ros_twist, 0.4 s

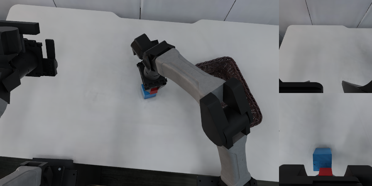R 333 -48 82, 16 4 -99, 32 -95 1, 25. L 331 301 252, 72 0 -70, -1 -100 -1, 74. Camera 21 1 877, 35 0 -94, 5 -100 2

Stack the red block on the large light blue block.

right_twist: {linear: {x: 0.002, y: 0.001, z: 0.001}, angular: {x: 0.01, y: -0.01, z: 0.01}}
right_gripper: {position: 0.000}
left_twist: {linear: {x: 0.000, y: 0.000, z: 0.000}, angular: {x: 0.00, y: 0.00, z: 0.00}}
left_gripper: {position: 0.074}
